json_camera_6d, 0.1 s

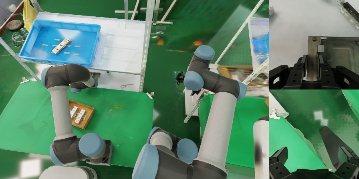R 291 -1 889, -1 53 85, 71 60 -37, 85. L -456 -132 1521, 21 -2 98, 98 4 -21, 18. Camera 1311, 3 -51 -86
{"right": {"position": [0.291, -0.001, 0.889], "rotation": [0.707, -0.593, 0.385, 0.707, 0.603, -0.369], "gripper": 0.085}, "left": {"position": [-0.456, -0.132, 1.521], "rotation": [0.035, -0.999, -0.025, 0.976, 0.040, -0.212], "gripper": 0.018}}

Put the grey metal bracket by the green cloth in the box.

{"right": {"position": [0.291, -0.001, 0.889], "rotation": [0.707, -0.593, 0.385, 0.707, 0.603, -0.369], "gripper": 0.085}, "left": {"position": [-0.453, -0.147, 1.506], "rotation": [-0.098, -0.994, -0.047, 0.945, -0.078, -0.318], "gripper": 0.000}}
